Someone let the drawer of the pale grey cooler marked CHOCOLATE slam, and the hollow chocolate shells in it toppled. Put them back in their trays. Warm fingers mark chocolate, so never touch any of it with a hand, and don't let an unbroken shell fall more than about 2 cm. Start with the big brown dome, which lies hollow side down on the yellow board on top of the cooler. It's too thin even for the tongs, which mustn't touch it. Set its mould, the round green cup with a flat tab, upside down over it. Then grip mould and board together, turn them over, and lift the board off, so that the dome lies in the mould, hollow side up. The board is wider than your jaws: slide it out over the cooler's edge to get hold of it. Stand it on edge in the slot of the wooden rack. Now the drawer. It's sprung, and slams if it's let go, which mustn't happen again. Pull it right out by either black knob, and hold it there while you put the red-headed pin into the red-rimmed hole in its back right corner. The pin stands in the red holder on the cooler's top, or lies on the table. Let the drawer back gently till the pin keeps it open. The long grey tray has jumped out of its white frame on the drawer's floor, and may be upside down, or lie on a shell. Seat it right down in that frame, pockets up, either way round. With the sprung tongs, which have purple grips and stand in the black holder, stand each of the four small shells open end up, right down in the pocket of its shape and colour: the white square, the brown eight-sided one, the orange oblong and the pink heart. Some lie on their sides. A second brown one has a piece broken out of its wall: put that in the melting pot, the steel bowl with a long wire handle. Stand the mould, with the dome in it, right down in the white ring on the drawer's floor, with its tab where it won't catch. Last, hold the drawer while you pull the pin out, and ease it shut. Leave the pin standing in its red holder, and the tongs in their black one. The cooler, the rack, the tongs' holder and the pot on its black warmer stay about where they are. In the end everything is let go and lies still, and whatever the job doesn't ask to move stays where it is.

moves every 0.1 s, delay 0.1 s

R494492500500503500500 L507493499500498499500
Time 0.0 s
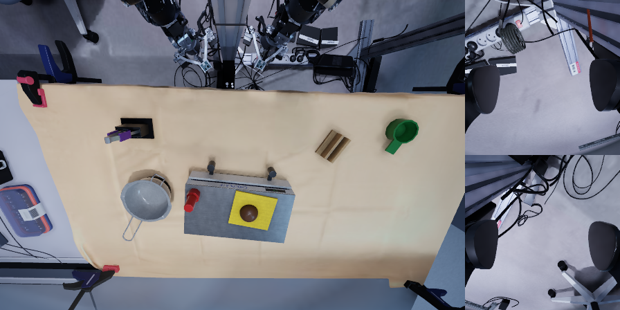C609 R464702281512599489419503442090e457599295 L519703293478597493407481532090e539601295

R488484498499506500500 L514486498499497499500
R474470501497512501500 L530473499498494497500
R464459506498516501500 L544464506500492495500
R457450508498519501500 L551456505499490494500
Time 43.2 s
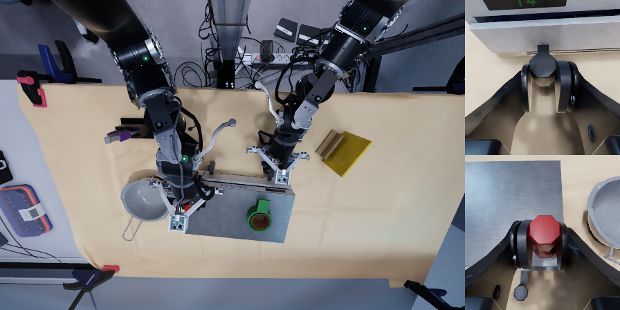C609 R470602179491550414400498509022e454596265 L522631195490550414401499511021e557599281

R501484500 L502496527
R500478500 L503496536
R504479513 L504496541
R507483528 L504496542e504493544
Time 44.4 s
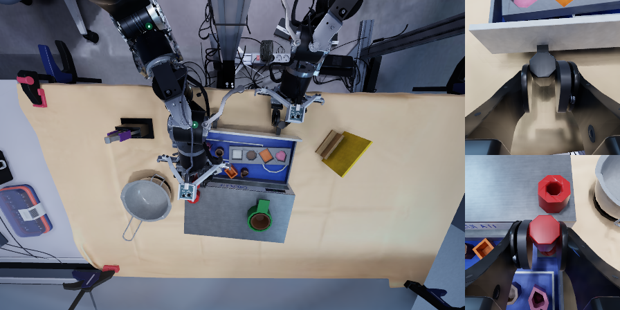C609 R474610191491549413400498509022e456599279 L525630231489550414401499512021e562591314

R499502502 L501497501
R499502502 L500497501
R499502502 L500497500
R499502502 L500497499
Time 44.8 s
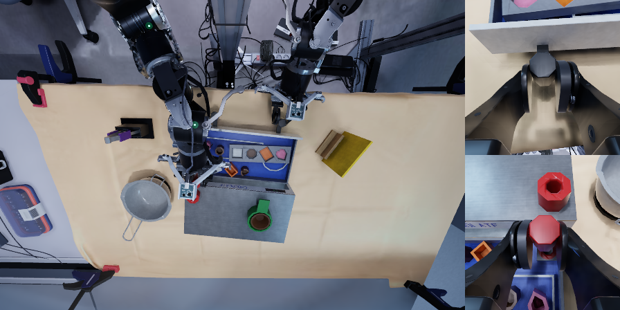C609 R474610191491549413400498509022e456599279 L525630232489550414401499512021e562591315

R499502501 L500497499
L500497499
L500497499
L500497499
L500497499
R499502502 L500497499
R497504505 L500497499
R498507504 L500497499
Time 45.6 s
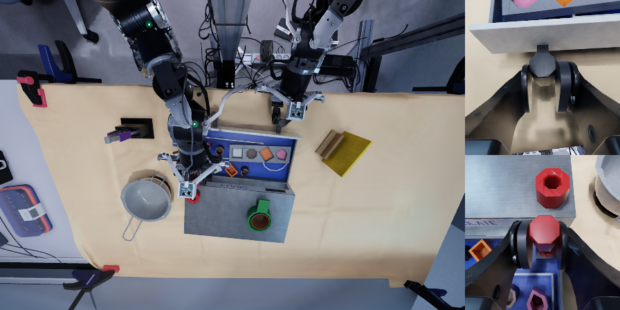C609 R473611192491549414400498509022e456599280 L525630232489550414401499512021e562591315

R498510502 L500497499
R499508502 L500497499
R499507504 L500497499
R499507502 L500497499
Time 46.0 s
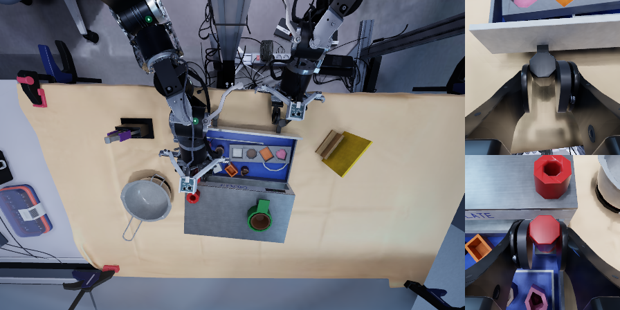C609 R473614193491549413400499509022e456599282 L525630232489550414401499512021e562591315

R499510501 L500497499
R499512500 L500497499
R500514499 L500497499
R500510500 L500498500
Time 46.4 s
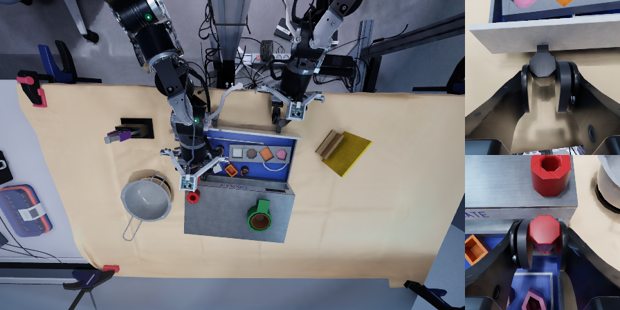C609 R473616192491548413400498510022e456600283 L525630232489550414401499512021e562591315

R500504500 L500498499
L500497499
L500497499
L500497499
L500497499
L500497499
L500497499
R500501501500499500524 L500497499
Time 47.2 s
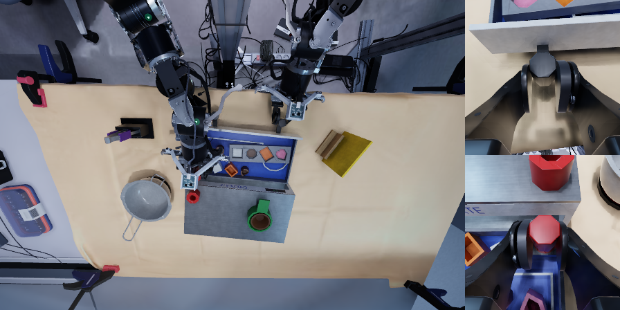C609 R473618192491549413400498510022e456600283 L525630232489550414401499512021e562591315

R501501501500499500524 L500497499
R499500500500500500516 L500497499
L500497499
L500497499
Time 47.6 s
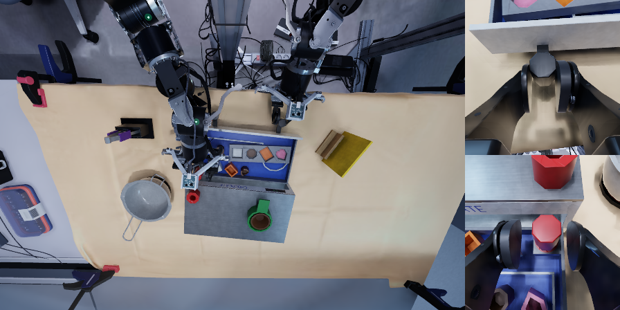C609 R473618192492549413400499509044e456600283 L525630232489550414401499512021e562591315

L500497499
L500497499
R500493506 L500497499
R501487512 L500497499
R502473523498498500500 L500497499
R503465532498495499500 L500497499
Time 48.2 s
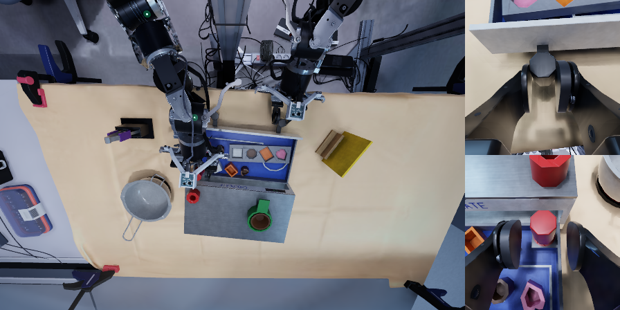C609 R473615196492550414400498509044e454599285 L525630232489550414401499512021e562591315

R496467530493484498505 L500497497
R489475524489475496505e445485533 L499497494e493503499
R478482522489473498506e433475534 L499497490e492505497
R476482522489473498500 L499498489
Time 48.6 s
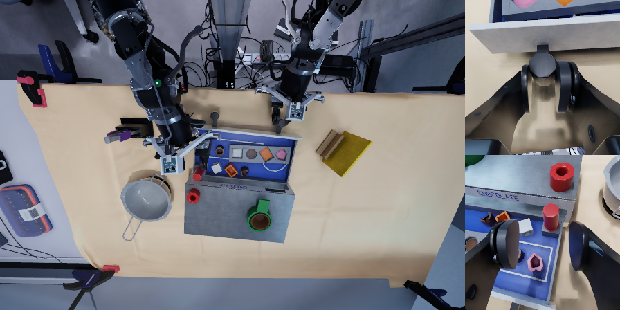C609 R473603205518539410402505483049e441595295 L525630231489550414401499512021e561591315

R477482522489473499506 L499499490
R477483522489473499505 L499499490
R478486521490474499506 L499499492
R478489519491476499500 L499499493
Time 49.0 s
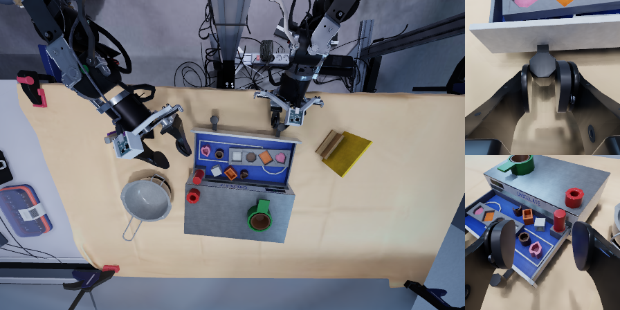C609 R466593213555520419417504444057e418582303 L525630229490550414401499512021e559592314

R482490515493481500500 L499499494
R485492512495485500500 L500499494
R490494509496489499500 L500499495
R492497505497493500500 L499499494
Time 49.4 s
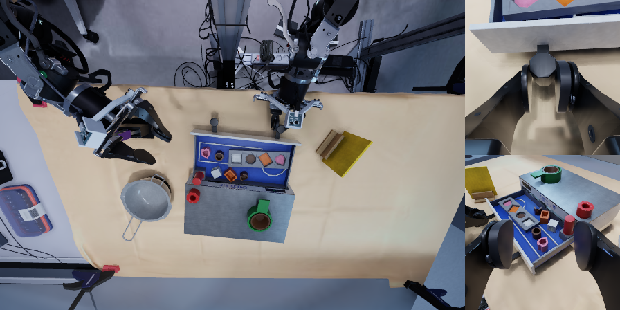C609 R461589219576510435435499424059e407571303 L525630227490550414401499512021e559593313

R496499502499496501500e489486493 L500499495500500500529
Re490488493 L500499496500500500529
R500502501 L499499497499500500521
hold
